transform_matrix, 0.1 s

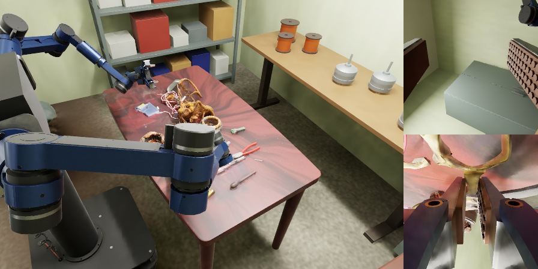R 436 -143 66, -15 72 -68, -90 -39 -21, 9. L 479 141 353, 7 -89 45, -8 -46 -88, 59. Camera 120 -840 918, 39 64 -66, 85 -52 0
right matrix: 0.416 -0.898 -0.146 0.436 -0.583 -0.386 0.715 -0.143 -0.698 -0.212 -0.684 0.066; gripper: 0.009
left matrix: -0.994 -0.085 0.068 0.479 -0.021 -0.459 -0.888 0.141 0.106 -0.884 0.455 0.353; gripper: 0.059

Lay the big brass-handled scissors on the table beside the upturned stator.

right matrix: 0.416 -0.897 -0.147 0.436 -0.582 -0.387 0.715 -0.142 -0.698 -0.212 -0.684 0.063; gripper: 0.000
left matrix: -0.994 -0.084 0.065 0.481 -0.019 -0.456 -0.890 0.142 0.105 -0.886 0.452 0.351; gripper: 0.060
